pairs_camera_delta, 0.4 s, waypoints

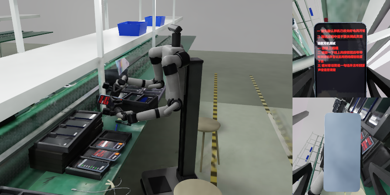R -239 -8 1882, -20 44 -87, -40 78 48, 89. L -252 28 1821, -59 -61 53, 38 -79 -48, 76. Base. Camera 883, 0 -94 -34

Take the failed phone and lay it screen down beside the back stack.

R: position x=+0 y=-1 z=-2 rotation rx=-0.3 ry=-0.1 rz=+0.1 | L: position x=+1 y=-2 z=-1 rotation rx=+0.0 ry=+0.2 rz=+0.3 grip=-16 | base forward=+0 left=+0 turn_left=+0.0
